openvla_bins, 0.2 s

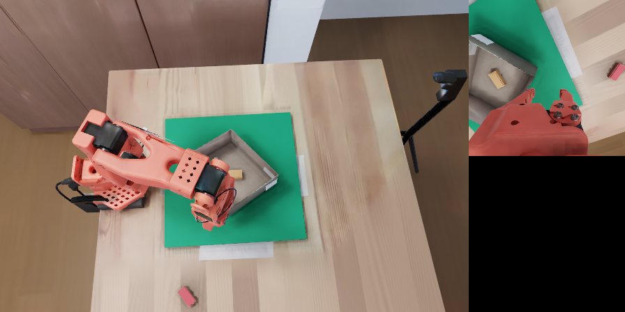R -31 92 574, -1 34 94, -39 86 -32, 30. Camera 664, 0 -35 -94

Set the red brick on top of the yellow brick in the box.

122 147 125 126 138 142 69
